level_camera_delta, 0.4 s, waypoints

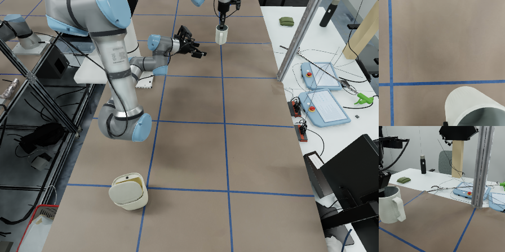R 66 742 1027, 82 42 38, 42 0 -91, 88. L 207 793 1340, 1 100 0, -9 0 -100, 6. Camera 1020, -1 83 56, 100 1 0

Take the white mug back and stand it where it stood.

R500500500500500500500 L471546645498405499494
